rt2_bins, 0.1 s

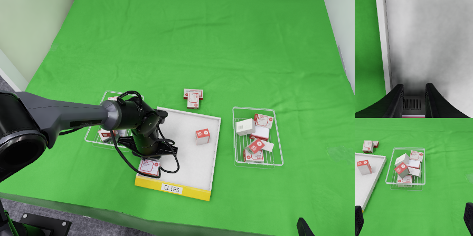R 103 -284 267, 85 13 -51, 14 -99 0, 100. L 266 81 27, -3 0 -100, -6 -100 0, 20. Camera 12 -38 689, 51 8 -85, 15 -99 0

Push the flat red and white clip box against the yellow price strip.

0 128 128 128 128 128 128 0 126 128 128 128 128 128 204
